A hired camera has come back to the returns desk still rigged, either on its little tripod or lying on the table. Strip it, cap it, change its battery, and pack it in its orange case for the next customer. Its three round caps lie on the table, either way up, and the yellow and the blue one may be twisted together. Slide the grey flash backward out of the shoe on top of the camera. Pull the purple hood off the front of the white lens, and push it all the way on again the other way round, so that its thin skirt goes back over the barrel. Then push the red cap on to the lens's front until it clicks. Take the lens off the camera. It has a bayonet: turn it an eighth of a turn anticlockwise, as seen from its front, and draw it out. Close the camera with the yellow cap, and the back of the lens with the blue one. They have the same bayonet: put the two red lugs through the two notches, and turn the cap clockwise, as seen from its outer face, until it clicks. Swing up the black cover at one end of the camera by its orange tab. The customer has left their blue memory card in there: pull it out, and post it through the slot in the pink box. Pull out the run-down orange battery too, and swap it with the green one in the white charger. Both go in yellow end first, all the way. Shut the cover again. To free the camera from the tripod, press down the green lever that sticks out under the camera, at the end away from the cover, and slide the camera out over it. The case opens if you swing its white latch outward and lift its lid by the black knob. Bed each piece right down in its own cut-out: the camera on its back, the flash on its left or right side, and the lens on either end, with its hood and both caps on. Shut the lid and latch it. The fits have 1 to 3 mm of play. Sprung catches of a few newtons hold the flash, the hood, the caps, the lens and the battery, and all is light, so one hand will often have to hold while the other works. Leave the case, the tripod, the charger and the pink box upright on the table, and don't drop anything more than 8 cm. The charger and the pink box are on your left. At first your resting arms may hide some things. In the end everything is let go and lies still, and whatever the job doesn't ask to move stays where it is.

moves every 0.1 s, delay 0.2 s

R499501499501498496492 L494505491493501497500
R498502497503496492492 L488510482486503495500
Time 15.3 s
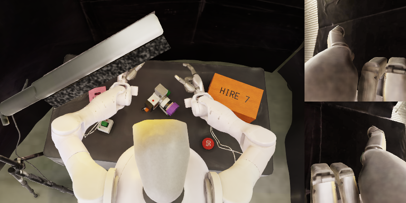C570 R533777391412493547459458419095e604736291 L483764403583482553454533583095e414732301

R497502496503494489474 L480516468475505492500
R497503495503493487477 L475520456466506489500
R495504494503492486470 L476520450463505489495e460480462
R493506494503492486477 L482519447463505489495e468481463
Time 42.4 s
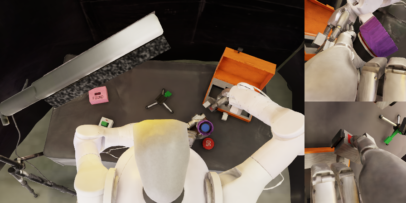C570 R583795352452581467445443439028e612687291 L557775320574452546564531430053e432752297

R564503497512485482490e505492488 L488522547480487495490
R561508498510484487490e504499494 L486525546481486496490
R558511501508483489490 L486527542483487497490
R542511501505488492490 L490522529488491498490
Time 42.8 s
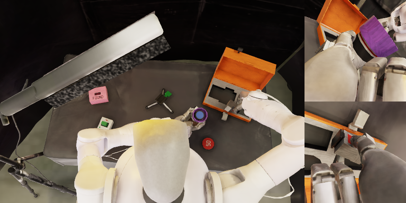C570 R612796350485596478447473420028e616683284 L552783337562461568576510436053e434755294

R526508501503492496490 L495515516493494499490
R512504500502496499490 L498507506497497500490
R503501499
hold
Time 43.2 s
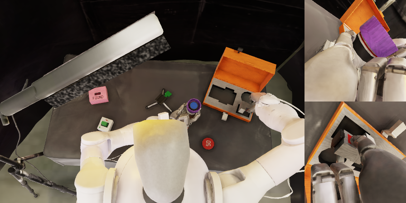C570 R628799351498599484459484410028e617686284 L549791348551472581584499446053e437758292

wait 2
R498505501501500499490 L500503500
R497509501502500500490 L501505501
R498511500 L501505500499500500490
R500512500 L501505500
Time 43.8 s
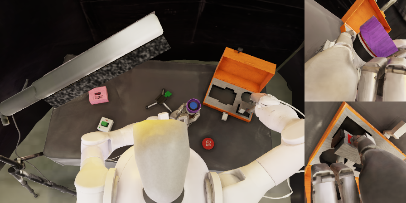C570 R628801351498599485459486410028e618687284 L548792349551472581585499447053e437759292

R499508503 L501504500
R497503506 L501502499
R497505501509500496490
R498509496517500492490
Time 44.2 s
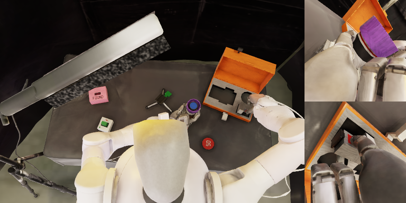C570 R627804352498599486459486410028e617690285 L549794349551473582585499447053e439759292

R499506496510500496490
R500502498
hold
hold
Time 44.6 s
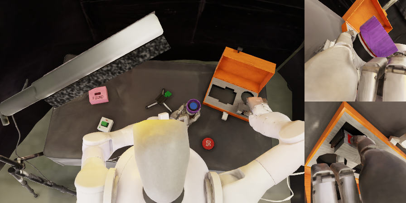C570 R627807352504600501459502409028e618691284 L549794349551473582585499447053e439759292

hold
L500501500
R500501500 L500502500
R500501500500500500522
R499500500500500500522
R500500500500500500512
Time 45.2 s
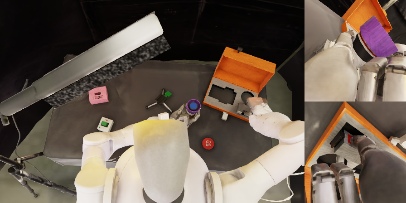C570 R627807352504600501459503409031e618691284 L549794349551473582585498447053e439759292

hold
hold
hold
hold
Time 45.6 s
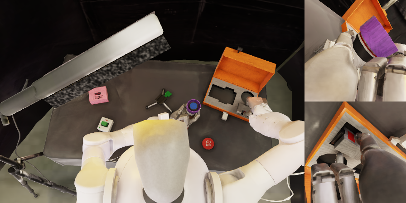C570 R627807352504600501459503409045e618691284 L549794349551473582585498447053e439759291

R500494500
R499487500
R489478502501496506505
R479473503503492513505
R461481504506488523519
R446490505507484531517
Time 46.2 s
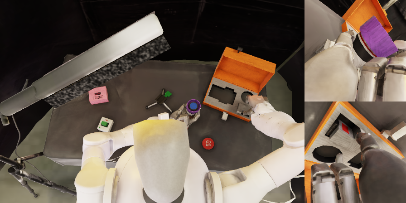C570 R623800352497600502463501407048e620688281 L549794349551473582585498447053e439759291

R441496503507486534523
R439501501506488535517
R441501497505490532512
R442499495504492530506 Le500504495
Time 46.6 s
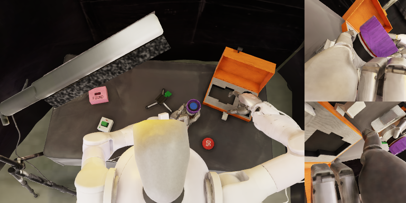C570 R599795354450587507484498401076e624696276 L549794349551473582585498447053e439759291

R451496494502495525500 Le500504495
R460495493501496520500e508543476
R466491492500497518500
R466488490499498518500e503538474
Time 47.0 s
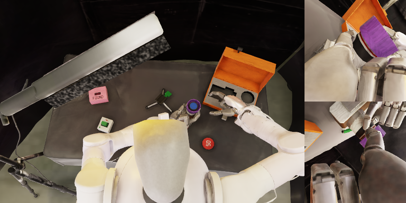C570 R575794353419558503496500400085e623710277 L549794349551473582585499447053e439760290

R473489491499498514500
R480492492499499510500
R489495496500499505500
R498499499
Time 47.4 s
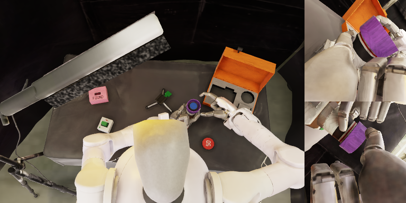C570 R562788349408538500499499400085e625723269 L549794349551473582585498447053e439760290

hold
hold
hold
R495502499
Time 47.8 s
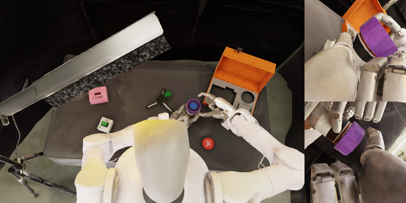C570 R560788349407536500500499400085e624725268 L549794349551473582585498447053e439760290

R491504499
R486506499
R482508499
R485506500
R490503500
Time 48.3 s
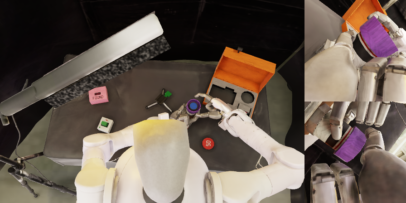C570 R555790349407536500500499400085e623727269 L549794349551473582585498447053e439760290

R496501500500500500471e499506496
R499501500500500500471e500505495
R500502500499501500490
R501501500499501500493
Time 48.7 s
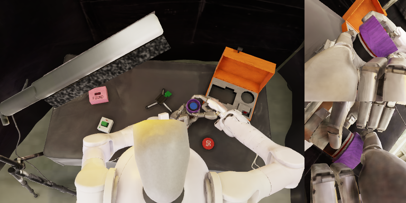C570 R552790348407535499501499400067e622729269 L549794349551473582585498447053e439760290

R501501500500500500493
R501501500500500499493
R501494500
R501486500
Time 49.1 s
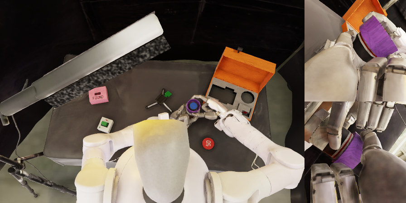C570 R552790348406535499500499400066e623729269 L549794349551473582585498447053e439760290

R500481501 L500500500499500500522
R500481501 L500500501499500500522
R500489501 L499500501500500500512
R501497500
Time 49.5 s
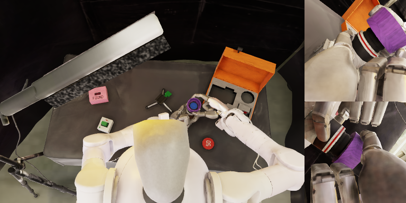C570 R552785348407536499500498400066e624726267 L549794349551473582584498446063e439760290

R500499500 L497497495
L493495489
R501492500498504507490 L483494483500500502500
R503485499495507513490 L476491479500500504500e465496487
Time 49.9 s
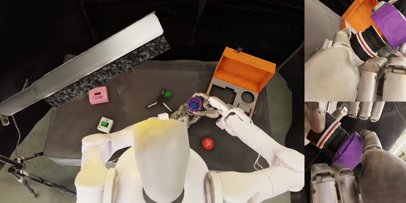C570 R552784348407536499500499400066e625725266 L548793347551473582584498446070e436760289

R505477497492511522490e503503484 L461490492498501511500e454485490
R505468497489515530490e504504481 L449490505495502517500
R504470495488513533490 L443492521492501516492
R504471495489510534490 L443495531488501514492
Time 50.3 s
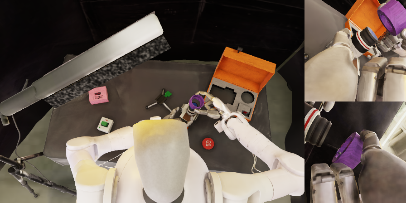C570 R553775348401510511488487402066e626726262 L535789341555481581583506445070e421755286

R501474494489507535490 L447503533482501512500
R499478493489505537490 L452511532477501510500
R497483493489502537490 L468513521480502506500
R496484494490500537490 L483512511484502503500
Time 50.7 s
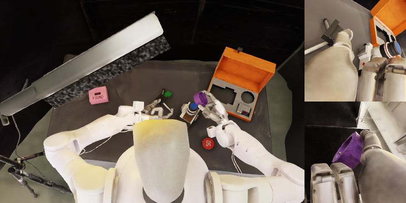C570 R554762346412462527488462408066e625732254 L512789354558513580580509441064e407742287

R496487495491498538490 L494507504492501502500
R495490495492496538490e480530487
R493493495493494537490e477532486
R493498495493493537490
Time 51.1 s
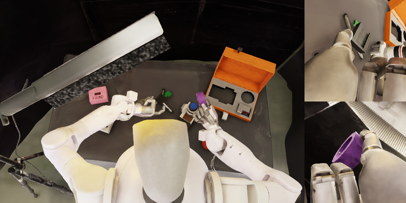C570 R552755344445424535517449416066e619743248 L505793358559530575579501438064e406739289

R494502497492493537490
R493506498492492537490
R494510499491491536490e475522489
R495514501490491536490e477518489
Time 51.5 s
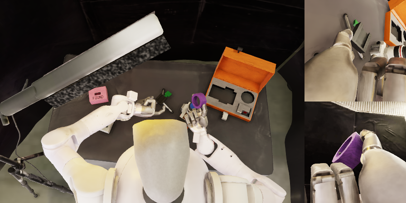C570 R550754342490410543553459426066e610755244 L505793358559530575579501438064e406739289

R498521502488492536490
R499524505486492534490
R502530508482494532490
R505534510479496530490
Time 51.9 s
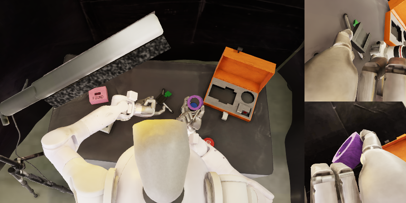C570 R549762343530426560579484440066e602761242 L505793358559530575579502438064e406739289

R505528509483497521490 Le499495503
R505520507487499513490 Le499494504
R503510504493500506490
R501502501
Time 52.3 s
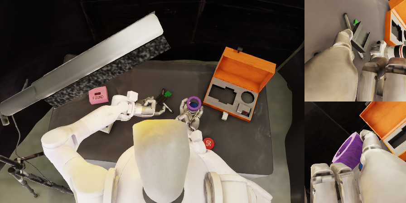C570 R551775347549460578585501447066e601762241 L505793358559530575579502438064e406738290

hold
hold
hold
hold
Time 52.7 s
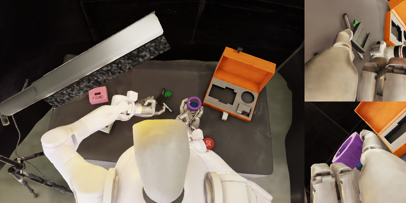C570 R551776348550465579585501447066e601762241 L505793358559530575579502438064e406738290

hold
R501504500
R501507499
R501511499
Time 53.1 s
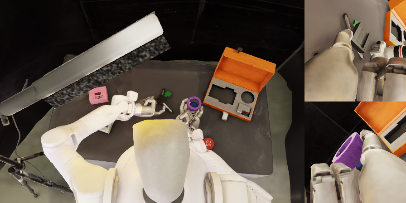C570 R551776348550465579585501447066e601762241 L505793358559530575579502438064e406738290

R501515500501500500490
R500516500
R500515500
R500513500
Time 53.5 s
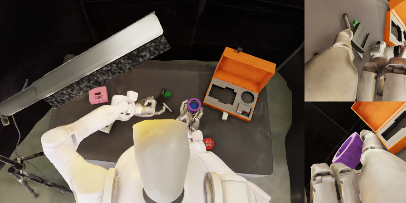C570 R552782348550464579585501447066e600763241 L505793358559530575579502438064e406738290

R500512500
R499511500
R499512500
R500509500
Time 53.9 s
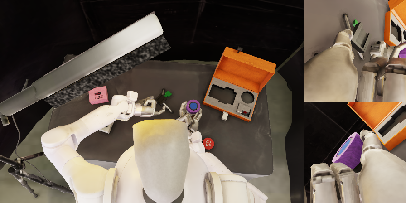C570 R552787348550464579585502447066e597764241 L505793358559530575579502438064e406738290

R500505500
R500503500
R500502500
R500502500499500500523
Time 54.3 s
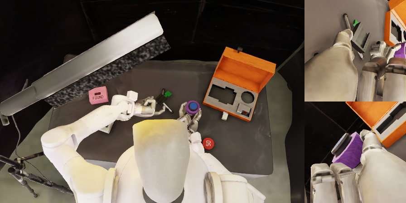C570 R552790348550463578585502447066e596765241 L505793358559530575579502438064e406738290

R500502500499500500523
R500501499499500500513
hold
hold
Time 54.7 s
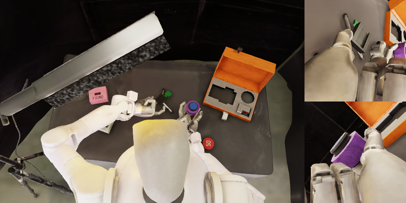C570 R552791348550464579585501447084e596765241 L505793358559530575579502438064e406738290

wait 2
R492506488
R485511477
R490507485
R498501497
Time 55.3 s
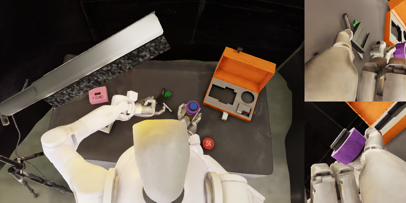C570 R549792344550464579585501447085e595766240 L505793358559530575579502438064e406738290

hold
hold
R500490500 L502503503
R500479500 L505506506
R499479495503496498500 L509509510
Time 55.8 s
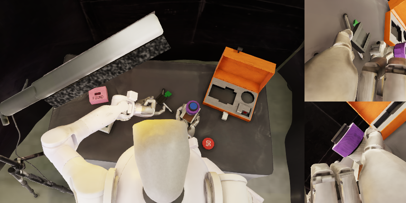C570 R548792342550464579585501447085e595766238 L505793359558530575579502438064e407738291

R497485490505492496500 L511511513
R494477480509484491500 L510508509
R492467472514476487500 L508505506
R496469469517474484500 L504503503500500500469
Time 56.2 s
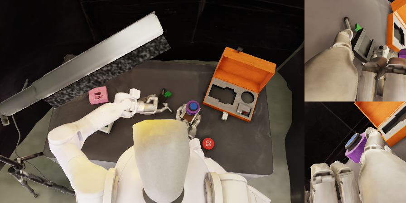C570 R546783339540457581590500456085e601761237 L508797363558530576579502439064e411740294

R499472468520475483500 L501501500500500500469
R503477470522477482500 L500501499500500500491
R506482472523479480500 L500501499500500500493
R510488475525483479496 L500500500500500500493
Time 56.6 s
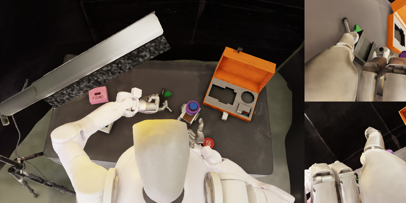C570 R544770325496431572598484490085e617746238 L510798364558530576579501439042e413741295

R513493477527485479500e514476515 L500500500500500500493
R515499479528487479500e512479514 L500499499
R518503481528490478500 L499497499
R519508484528494478500 L494495497500501500490
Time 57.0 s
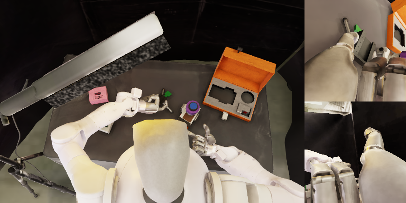C570 R549766313456417535589454503083e624736243 L510798364558530576579501439042e413741295

R520512486529496478500 L490495495500503500490e491490500
R521515488529498478495 L489499494500503500490e492491500
R522517489529499478495 L489501495500503500490
R521519491528501477500 L494502497
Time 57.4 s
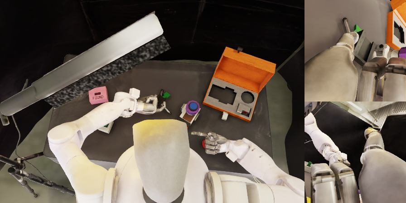C570 R557771306427431494568429483082e626730243 L507797362560530574577502436042e411739294

R520521492528503477500e506481496 L498502499
R519522494527504477500e508475501 L500501499500500499523
R519522496527504476500 L500500501500500499523
R518523496526504475500 L500500501500500500513
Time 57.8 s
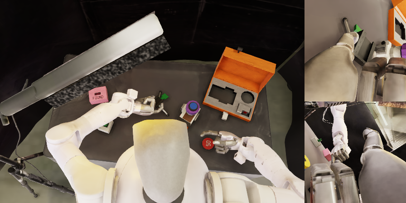C570 R566781302408470474540425448078e628724241 L504798361562530572576502435044e410738294

R516523497525505474500
R514523499525505473500 L500485500
R512523499523505473500 L500469500
R509522500521505472500 L499480501
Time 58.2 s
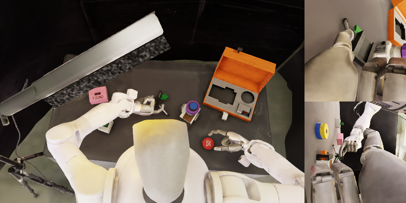C570 R574791302404518479507443418078e631710244 L504797361562530572576501435060e409738294

R508521501521504470500 L499496501
R505518503519504469500
R502517505516505469500
R500512504511503477500
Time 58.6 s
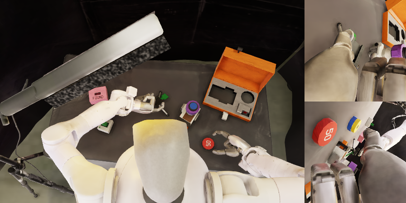C570 R578801303422563499482477404078e631700250 L504790361562530573576501435060e407735293

R498506502507502485500
R499503501503501493500e501505493
Re501503493 Le500496503
R499499502 Le500496503
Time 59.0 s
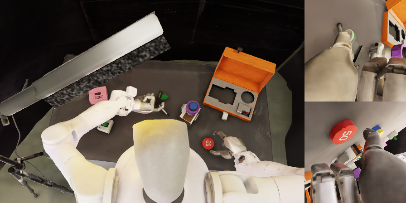C570 R578806304445583513475499403078e631699252 L504790361562530572576501435060e407735293

hold
hold
hold
hold
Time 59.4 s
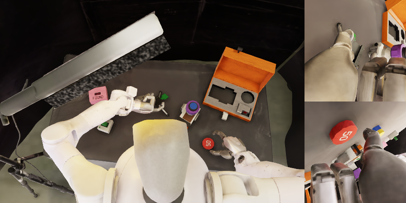C570 R578806304445583513475499403078e631700250 L504790361562530572576501435060e407734294

hold
hold
hold
R499503500 L493498497498499494500
